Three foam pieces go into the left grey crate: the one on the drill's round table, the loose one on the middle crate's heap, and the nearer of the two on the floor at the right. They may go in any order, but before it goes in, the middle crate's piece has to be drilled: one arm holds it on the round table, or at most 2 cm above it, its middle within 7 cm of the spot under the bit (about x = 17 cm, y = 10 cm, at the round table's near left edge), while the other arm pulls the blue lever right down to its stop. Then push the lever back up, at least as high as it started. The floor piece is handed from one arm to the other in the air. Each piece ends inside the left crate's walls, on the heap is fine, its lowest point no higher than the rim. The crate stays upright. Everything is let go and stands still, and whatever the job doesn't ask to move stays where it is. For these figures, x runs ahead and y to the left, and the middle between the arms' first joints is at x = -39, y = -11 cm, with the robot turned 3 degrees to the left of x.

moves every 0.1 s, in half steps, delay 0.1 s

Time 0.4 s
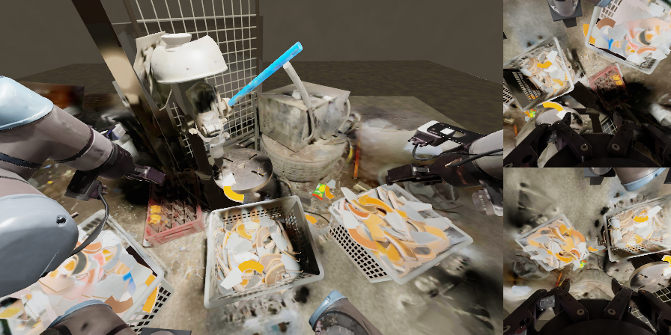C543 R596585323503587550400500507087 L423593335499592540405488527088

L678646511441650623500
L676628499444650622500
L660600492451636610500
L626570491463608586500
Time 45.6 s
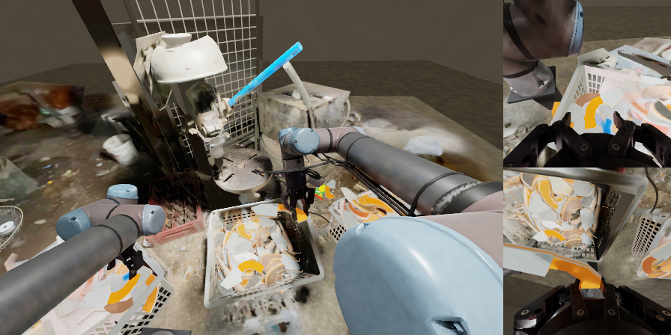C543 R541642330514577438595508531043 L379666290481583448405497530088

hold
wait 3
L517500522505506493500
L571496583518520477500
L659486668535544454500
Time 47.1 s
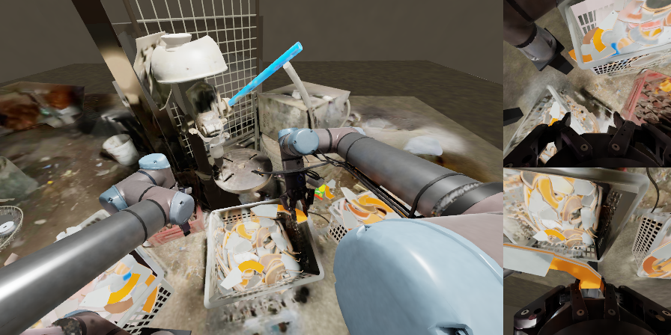C543 R541642329514577438595508531043 L428658330505598481432518571088

L829376579543586429500
L762396553534568445500
L699418533526552459500
L745388511531566448500
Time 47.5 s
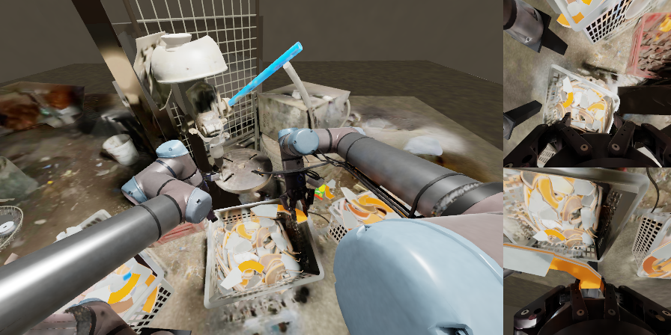C543 R541642329514577438595508531043 L460647339525596491460519590088

L686412501524550460500
L728386486529564452500
L701394477525556456500
L653418478520544467500
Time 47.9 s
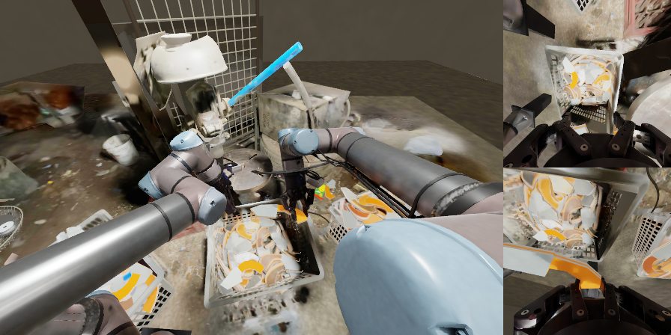C543 R541642329514577438595508531043 L485635340540591494485513598088

L600444484514528478500
L555468489507516488500
L528484495503508493500
L514492497
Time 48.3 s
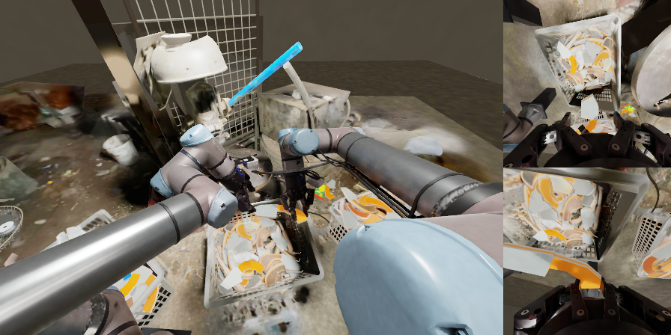C543 R541642329514577438595508531043 L499627338549587493501507600088

L507496499
L504498500
hold
hold
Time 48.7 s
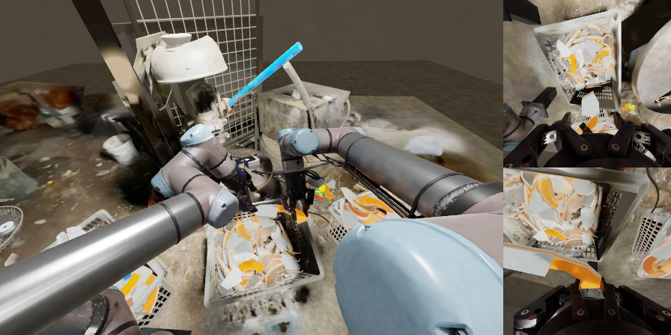C543 R541642329514577438595508531043 L500627338550586493502507600088

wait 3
L504510500
L510522498
L514530497
L515538495
L515540495499498502500
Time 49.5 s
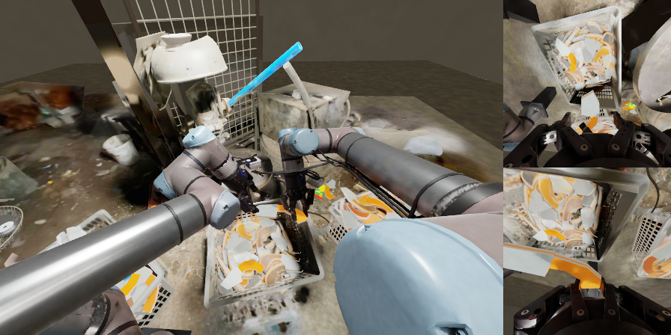C543 R541642329514577438595508531043 L502628338551586493502507600088

L515538495
L515536495
L513534495
L512532497
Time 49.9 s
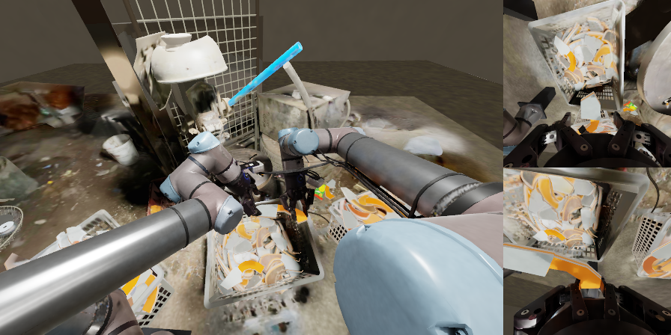C543 R541642329514577438595508531043 L504632337551586493502507600088

L510528496500498500500
L508526497
L508522497
L508522497
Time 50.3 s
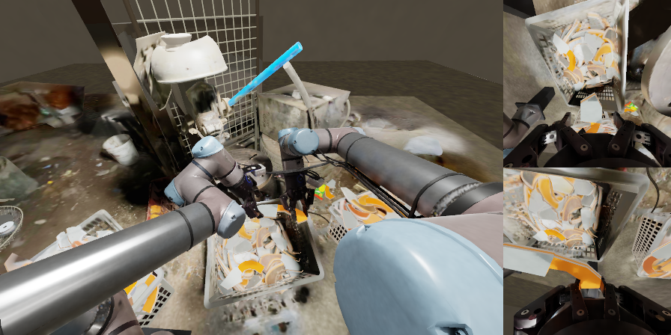C543 R541642329514577438595508531043 L506635337551586493502507600088

L506520496499498502500
L505518498
L503518497
L503516497
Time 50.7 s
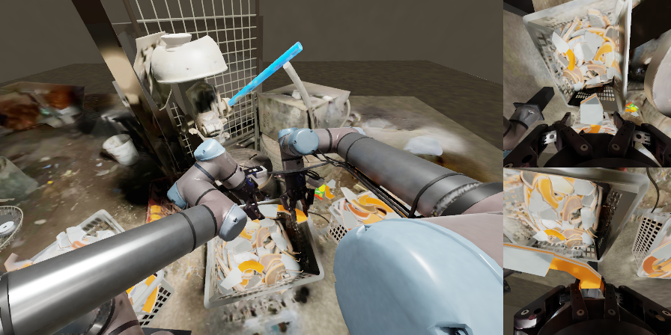C543 R541642329514577438595508531043 L507637337551586494501507600088

L503514497
L503514497
L501510498
L501510498
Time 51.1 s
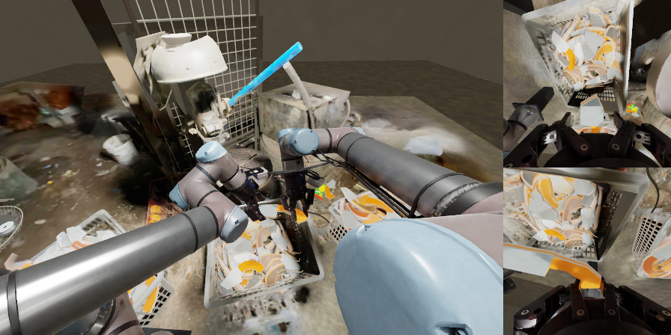C543 R541642329514577438595508531043 L508639336550586494501507600088

L501510498
L501510498
L501510498
L501512498
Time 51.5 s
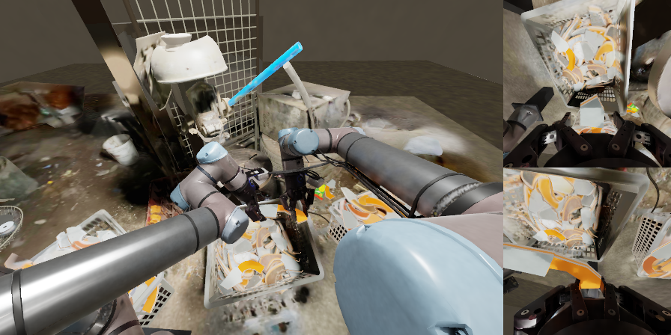C543 R541642329514577438595508531043 L508640336550586494501507600088

L501512498
L501512498497498501500
L501510498
L501510498
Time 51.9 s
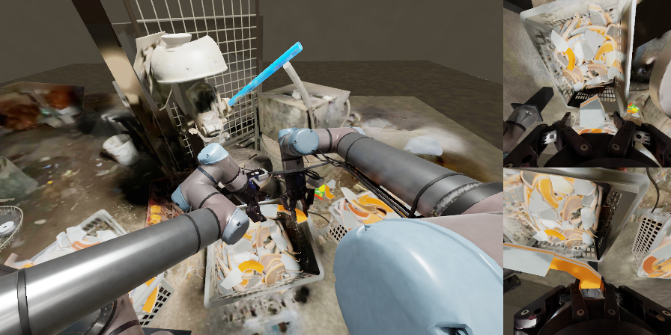C543 R541642329514577438595508531043 L508641336550586494501507600088

L501510498
L501508498500498500460
L501506498500498500460
L499504497500498500460
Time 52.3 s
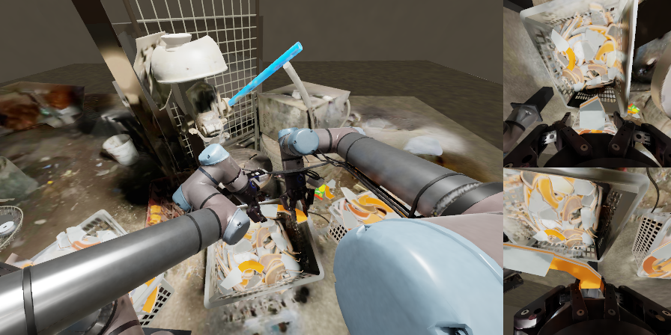C543 R541642329514577438595508531043 L509641336550586494500507600088

L498504499
L498504499500500500460
L498504499500500500460
L498504499500500500460
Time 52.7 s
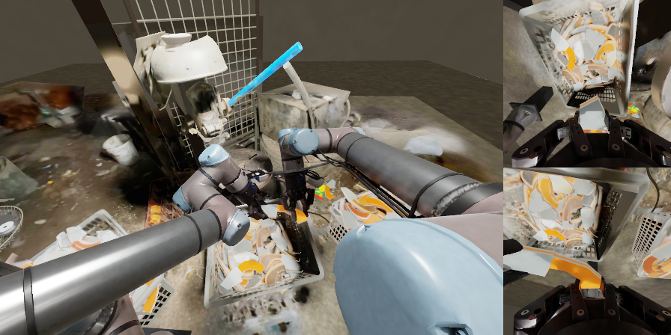C543 R541642329514577438595508531043 L509642336551586494500507600052

L498504499499500502460
L496502498499500502460
L496502498
L496502498
L496504498
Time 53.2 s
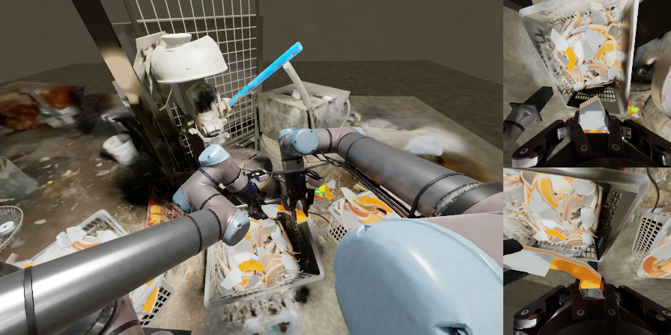C543 R541642329514577438595508531043 L509642336551586494500507600052

L496502498
L498502499
L498502499
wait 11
R502500501500500500524
R502500501500500500524
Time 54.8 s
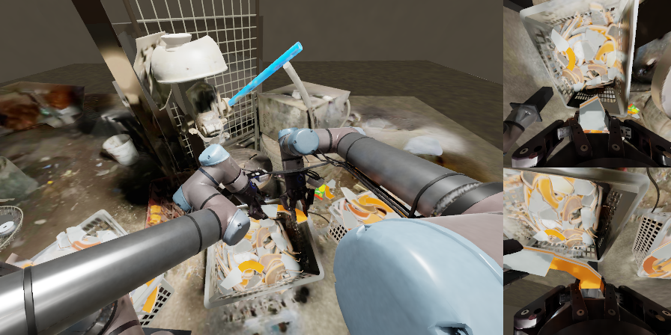C543 R541642329514577438595508531043 L509642336550586494500507600052

R502500501500500500524
R502500501500500500524
R500500500500500500524
R500498500500500500508
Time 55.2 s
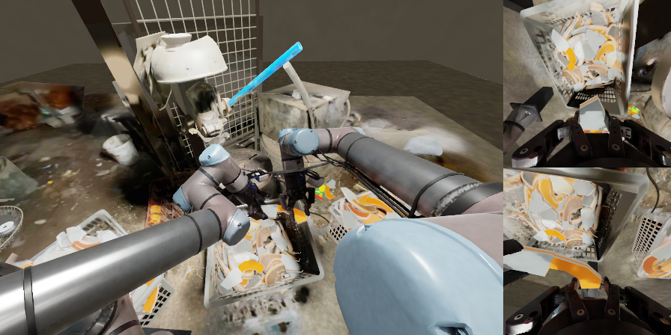C543 R541642329514577438595508531063 L509642336550586494500508600052

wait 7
R500490504
R498480510
R498470514
R498474514
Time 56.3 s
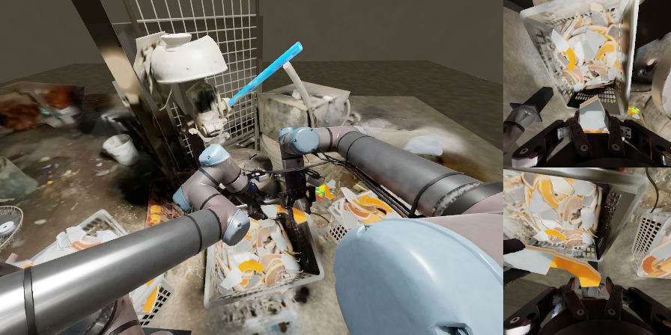C543 R541640330514577438595508531067 L509642336550586494500507600052

R497470516500500500520
R497468516500500500520
R497464518500500500520
R496460520500500500520
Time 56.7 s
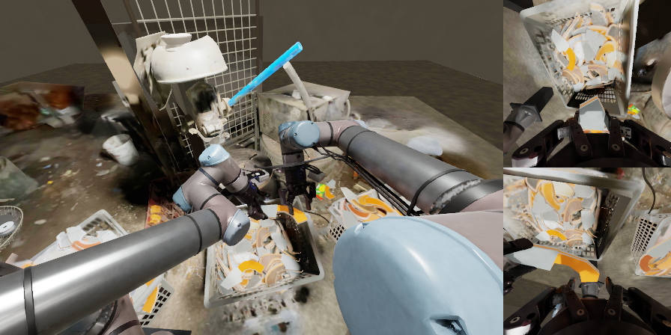C543 R540636331514577438595508531072 L509642336550586494500507600052

R495460522500500500510
R495468517
R495468517
R495468517
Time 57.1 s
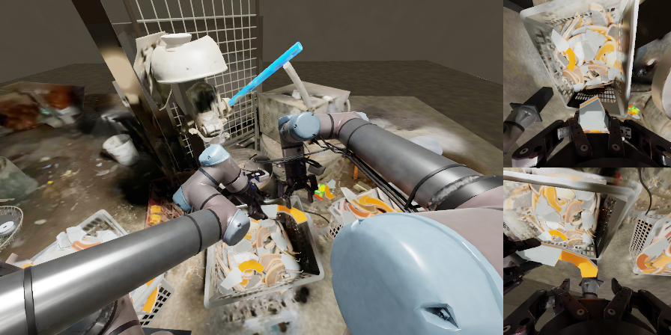C543 R540632334514577438595508531087 L509642336550586494500507600052

R497464518
R496472516
R498480510
R498490506
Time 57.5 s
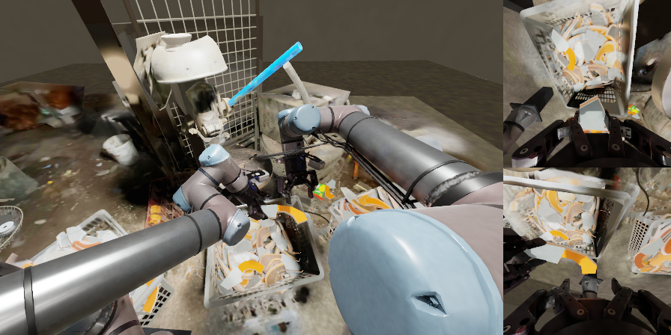C543 R540628336514577438595508531087 L509642336550586494500507600052

R498496504
hold
hold
hold
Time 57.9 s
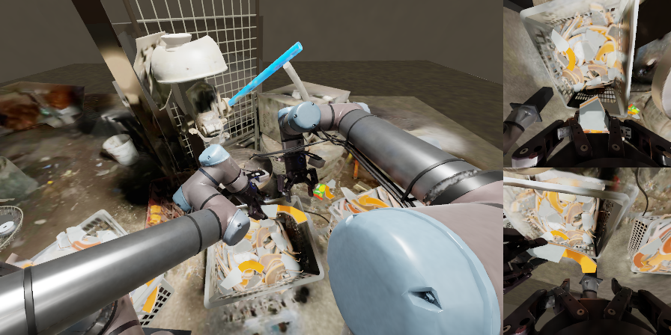C543 R540626337514577438595508531087 L509642336550586494500507600052

hold
R499496502
R501482507504496506500
R506460518510492513500
R511434526519486521500
R517400536529480530500
R523370542538472538500
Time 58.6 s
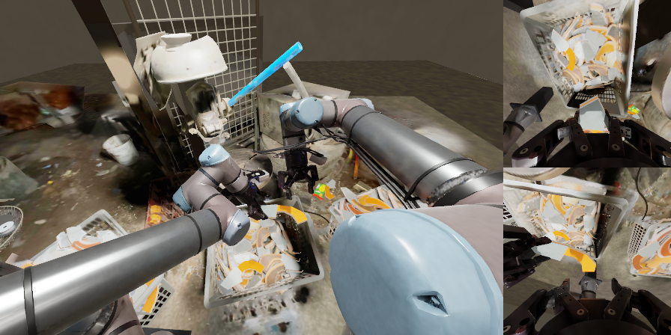C543 R540623338512580441593511534087 L509642336550586494500507600052

R531342546546464541500
R535316545554458542500
R540292539561450541500
R543270527566444539500
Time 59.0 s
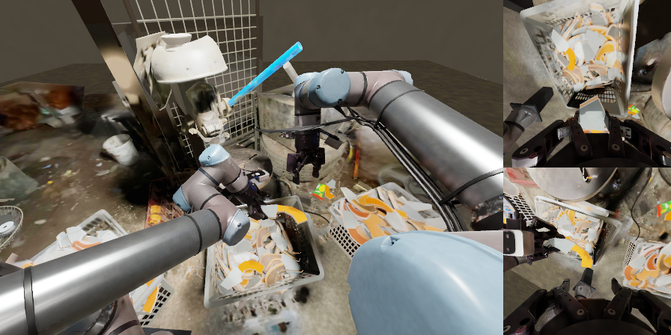C543 R543605344504590457585519549087 L509642336550586494500507600052

R546254515573438533500
R545244497575434528500
R534302491560448517500
R533300479561448511500
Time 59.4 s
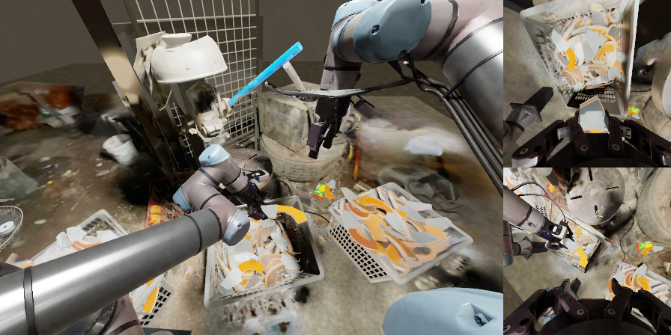C543 R548577347497599485567513573087 L509642336550586494500507600052

R530298465561446504500
R529284452564444499500
R524278438566442493500
R519286430564444488500
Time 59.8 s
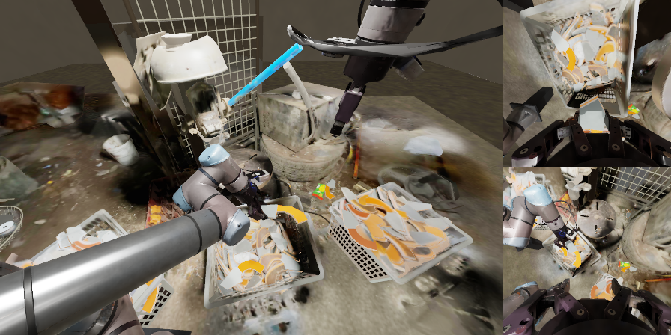C543 R552553343494599509549495587087 L509642336550586494500507600052

R514306426558448486500
R509332428553454483500
R505364437542464483500
R501402451531474487500
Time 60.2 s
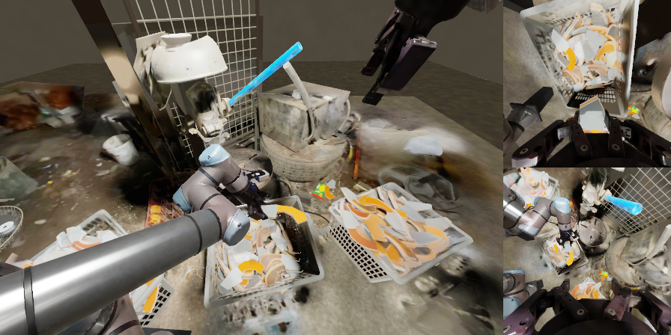C543 R554529335494595532528471591087 L509642336550586494500507600052

R501436466521484492500
R500464478511490494500
R500480489506496496500
R501490494
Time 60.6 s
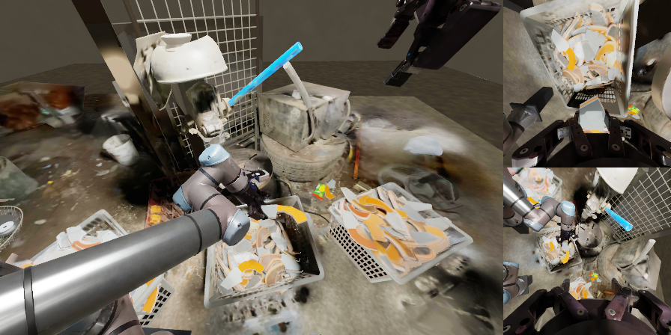C543 R554520330495591541519461590087 L509642336550586494500507600052

R502494496
R501496498
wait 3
R491496516504496500500
R464488559511484494500
R419478613523470488500
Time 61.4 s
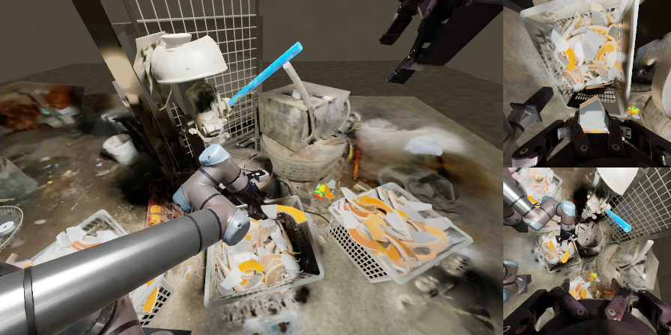C543 R554519331496591542518459590087 L509642336550586494500507600052

R364470662535458484500
R312464685542450483500
R339472649536460487500
R325474630534462491500
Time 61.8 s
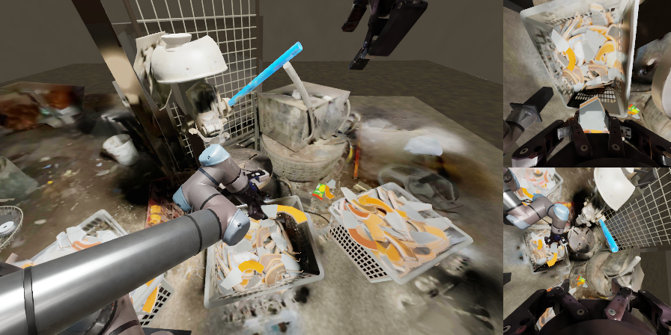C543 R541516347494585552502448585087 L509642336550586494500507600052

R351482595527470494500
R390488564519478497500
R429492539512486498500
R461496520507492499500
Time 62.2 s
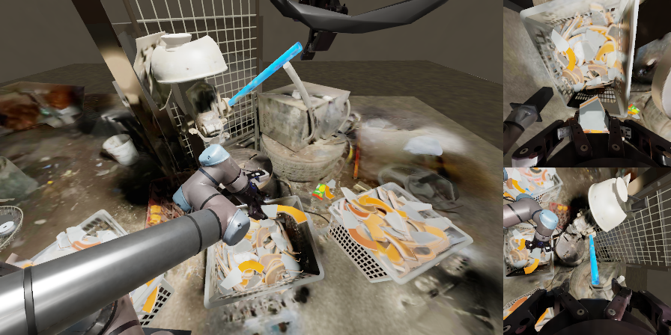C543 R523513360489579561489438578087 L509642336550586494500507600052

R480498511
R491500505
R497500503
hold
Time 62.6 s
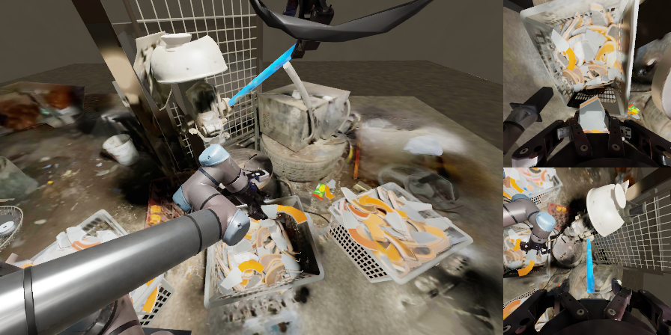C543 R519513362487577562487437576087 L509642336550586494500507600052

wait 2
L482506507
L433520526500498504490
L360540547499498508490
L283560560497496512490
L309552549498498510490
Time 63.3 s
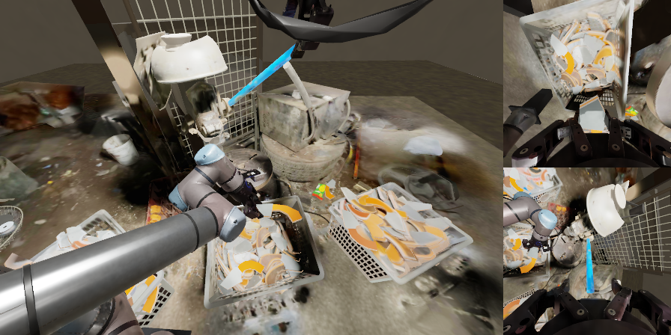C543 R519513362487577562487437576087 L501644339549587494499507600052

L267560542493496510490
L244564524492496509490
L290552513492498508490
L280554496491498505490
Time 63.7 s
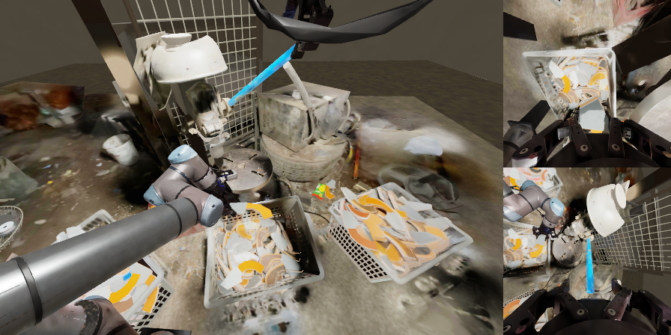C543 R519513362487577562487437576087 L474651345545589493497509600052

L298548484490498502490
L331540478493498501490
L380528481494498499490
L426518484
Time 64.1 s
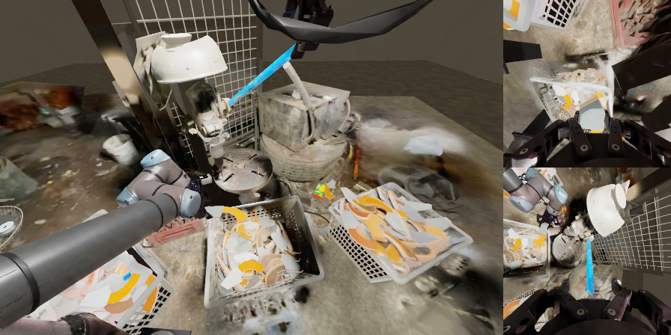C543 R519513362487577562487437576087 L450656345544590491496512599052

L461512490
L481508494
L491506496
L495504496
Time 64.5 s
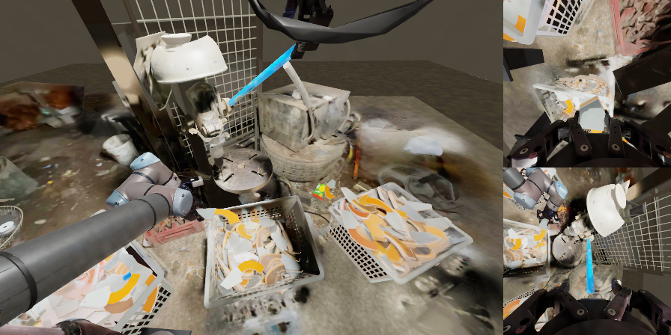C543 R519513362487577562487437576087 L443657344544589490496513599052

L497504497
L499504497
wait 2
L492502499
L468506499500498500490
L429510498500496500490
L383514494503492499490
